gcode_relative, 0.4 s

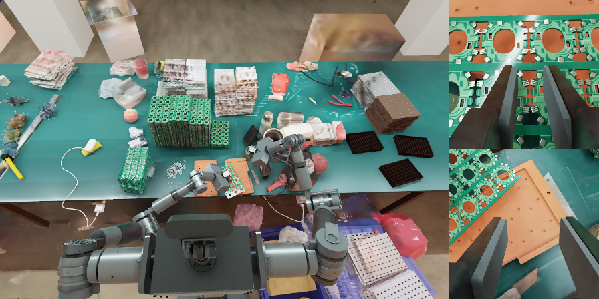R 580 -224 149, 21 54 -82, 93 -37 0, 28. L 492 -116 54, 27 -60 -75, -91 -42 0, 14. Camera -107 -41 1309, 54 -4 -84, -3 -100 2

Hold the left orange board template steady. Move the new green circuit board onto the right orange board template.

T1 G91 G1 X0.0 Y0.0 Z0.0 A0.0 B0.0 C0.0 S27.2
T2 G91 G1 X-9.7 Y-33.1 Z5.5 A0.1 B-0.5 C-0.6 S8.4
